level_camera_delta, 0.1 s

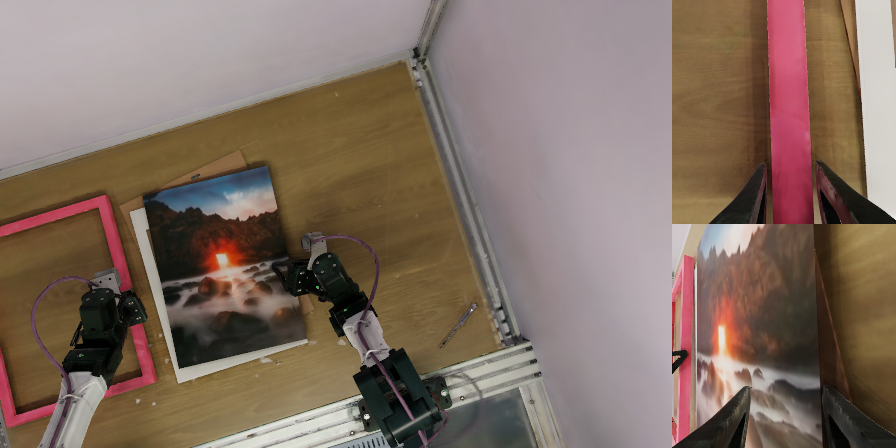R -115 1202 5, -76 57 32, 63 77 12, 35. L -464 1204 -58, -14 87 47, 96 0 29, 21. Camera 1233, 0 100 8, 100 0 0

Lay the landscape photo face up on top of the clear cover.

R526499513511499479501 L501513506499499502479
